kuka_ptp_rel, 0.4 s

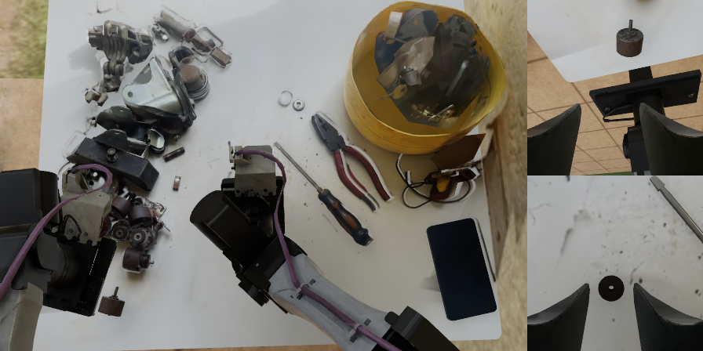R joints 46 103 53 -6 32 36, 320 4 20, 72 -1 -70, 1 -100 2, 41. L joints 5 75 65 -79 0 21, 170 259 138, 0 0 -100, -27 -96 0, 56. Camera 148 -6 953, 22 -1 -97, -3 -100 0

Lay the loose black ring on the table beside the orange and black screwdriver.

R: PTP_REL {A1 2.02, A2 -6.58, A3 2.60, A4 -10.21, A5 1.16, A6 1.97}
R: GRIP(42.1)
L: GRIP(55.7)
